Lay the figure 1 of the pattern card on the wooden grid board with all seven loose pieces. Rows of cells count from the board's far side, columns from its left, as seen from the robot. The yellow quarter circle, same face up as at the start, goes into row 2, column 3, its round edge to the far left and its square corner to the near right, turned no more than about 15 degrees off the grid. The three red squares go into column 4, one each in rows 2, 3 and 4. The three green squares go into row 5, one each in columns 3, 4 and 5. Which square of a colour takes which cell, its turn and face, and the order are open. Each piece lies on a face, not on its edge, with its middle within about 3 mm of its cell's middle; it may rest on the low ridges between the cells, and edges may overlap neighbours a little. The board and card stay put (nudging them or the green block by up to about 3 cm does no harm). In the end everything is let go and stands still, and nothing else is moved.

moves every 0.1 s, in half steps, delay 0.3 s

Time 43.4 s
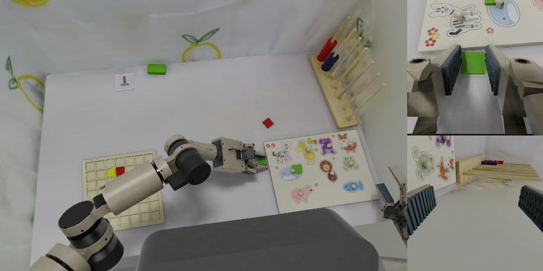C571 R615694293488535593493407535076e679639199 L545723307575566505506500400024e438662260

L501482502e486486517
L501496502e491490512
hold
hold
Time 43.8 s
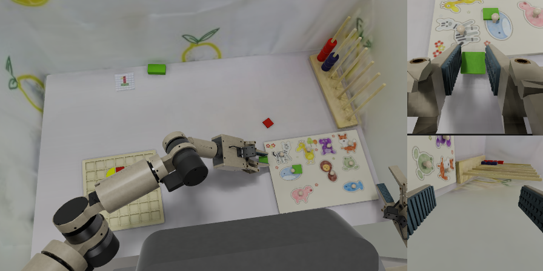C571 R615694293488535593493407535076e679639199 L545717307576565504506500400024e435661262

hold
L493500499500496500500
L485498502500492500500
L467498502500484500500
L454496503500478500500
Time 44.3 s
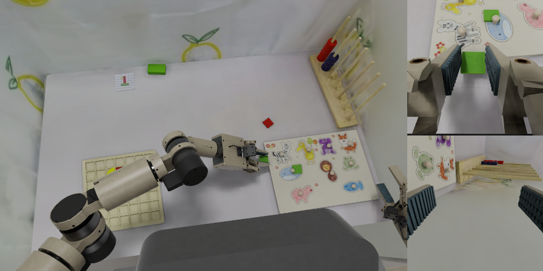C571 R615694293488535593493407535076e679639199 L544717307576565505507500400024e433661263

L439496502498472501500e428536490
L430494502498466501500e431544474
L419496499500462500500
L413496496499458498500
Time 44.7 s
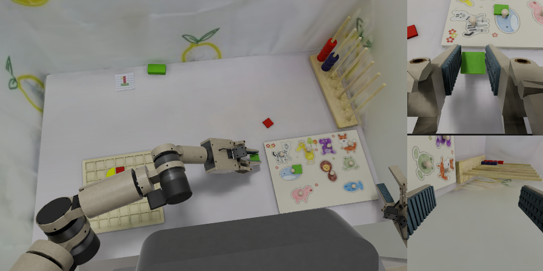C571 R615694293488535593493407535076e679639199 L538716308574565514518500402024e424666262

L406498490497454499500
L400498484497452499500
L399500478499452498500
L398502472499450498500e501546385
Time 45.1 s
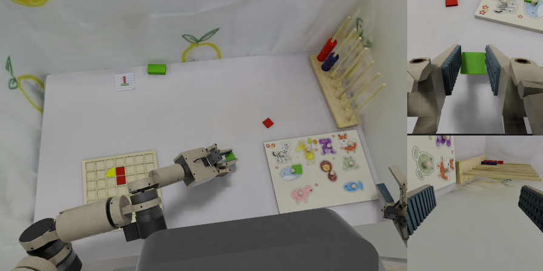C571 R615694293488535593493407535076e679639199 L520714309567566535546501411024e411678252

L398504465497448499500e512538381
L400506459497448499500
L404508455499450498500
L407510451499452498500
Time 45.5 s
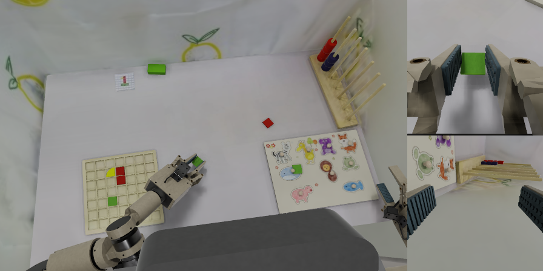C571 R615694293488535593493407535076e679639199 L493713305544565561580501440024e408690228

L413512450499456498500
L417512450499458498500e512494411
L427512451497462499500e513490420
L434514452497466499500
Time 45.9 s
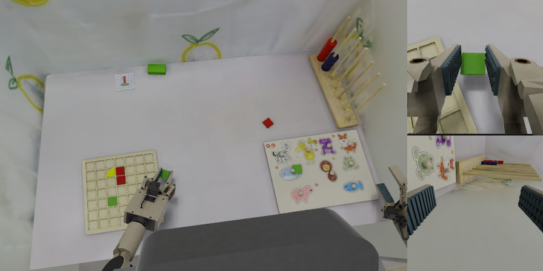C571 R615694293488535593493407535076e679639199 L473714297521565573596500472024e409693209

L446510461500472500500
L458510466500478500500
L473508476499484498500
L484506484497490499500
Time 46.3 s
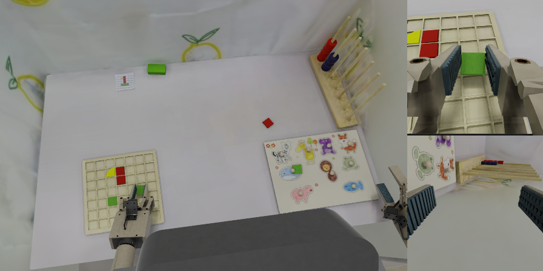C571 R615694293488535593493407535076e679639199 L454716286496565576600500506024e411691191

L493502492
hold
hold
hold
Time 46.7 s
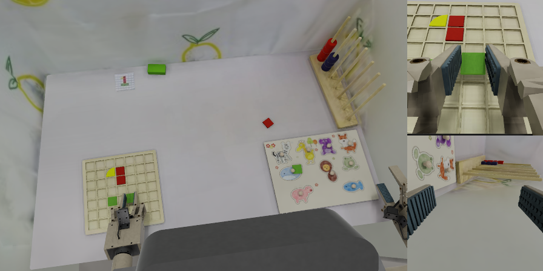C571 R615694293488535593493407535076e679639199 L448717281487566574599500517024e411690187

L501508502500502500500
L501516502
L498516501
L500516500500502500500
L500512500
L498506501
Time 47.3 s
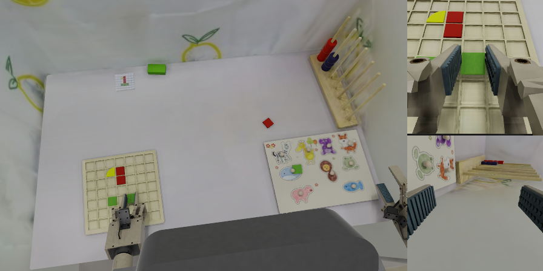C571 R615694293488535593493407535076e679639199 L448720281488566574599500516024e410690187

L500504500
hold
L500500500500500500514
L500500500500500500513
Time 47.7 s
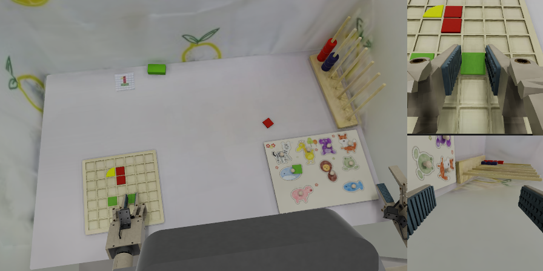C571 R615694293488535593493407535076e679639199 L448722282488566574599500515024e408690187

L500500500500500500509
hold
hold
hold
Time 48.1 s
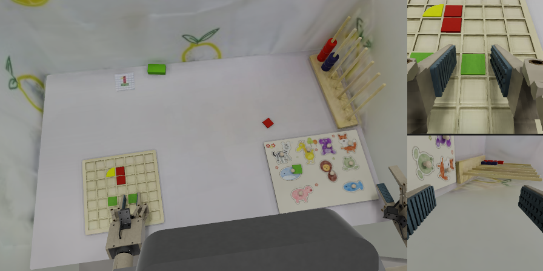C571 R615694293488535593493407535076e679639199 L448722281488566574599500516035e408690187

R501502502499504503500e495508496
R498508505500514512500e479532487
R491514509498524522500e458562478
R478522514494534535500e435588474
R455526518492536543500e413608479
R425526521491534550500e393616493
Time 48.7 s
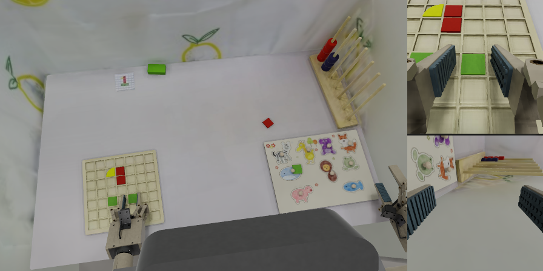C571 R615696294493535593501407536076e675645197 L448722281488566574599500516036e408690187

R394520524492528555500e378616510
R366506526491520558500e369604527
R348486527490512556500e365588541
R344468524493502550500e373568547
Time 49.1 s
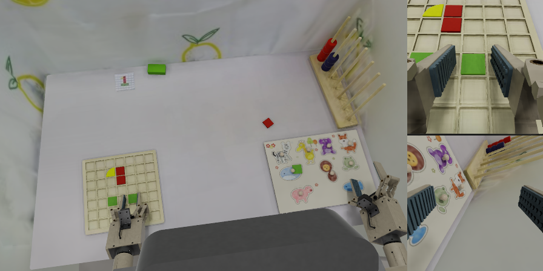C571 R606701297504540591537414536076e659665194 L448722281488566574599500516036e408690187

R359458521495496541500e393544546
R390458513497496531500e416528538
R435470506499496519500e451514523
R474488503499498507500e482504508
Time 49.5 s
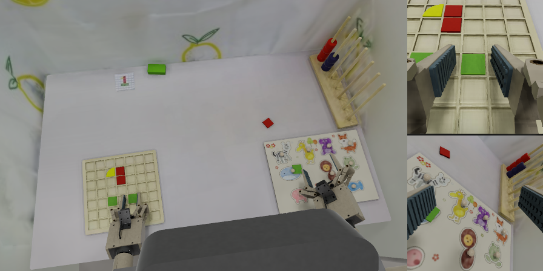C571 R575699302495547588571440537076e631684202 L448722281488566574599500516036e408690187

R493496499
hold
hold
hold
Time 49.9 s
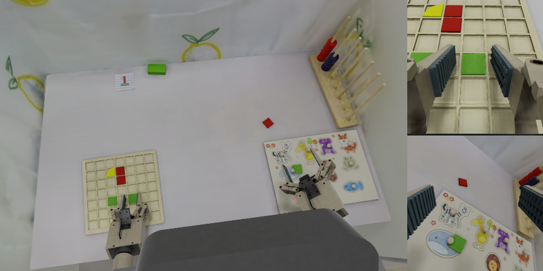C571 R560693304486547587578452539076e619688207 L448722281488566574599500516036e408690187

R494502510498500501476
R492506518498500501476
R489510534500502500482
R485514547e482518563
R482518558497504499500e477520582
